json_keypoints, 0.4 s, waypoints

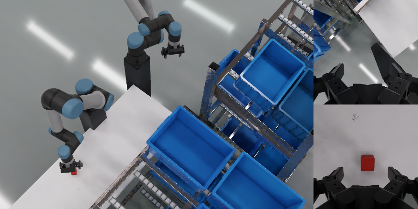R 202 -638 92, 0 0 -100, -70 -71 0, 85. L 324 254 529, -4 0 -100, -65 -76 2, 85. Camera 1235 -990 2572, -32 38 -87, 77 64 0
{"right": {"points": [202.2, -637.3, 211.8, 239.2, -600.5, 91.7, 165.5, -675.1, 91.9]}, "left": {"points": [328.4, 253.6, 648.8, 290.2, 213.9, 530.0, 358.0, 294.0, 527.8]}}

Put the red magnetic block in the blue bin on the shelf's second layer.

{"right": {"points": [198.0, -639.2, 146.8, 229.4, -605.5, 26.7, 164.3, -671.4, 26.9]}, "left": {"points": [328.3, 253.6, 648.7, 290.2, 213.9, 529.9, 357.9, 294.0, 527.7]}}
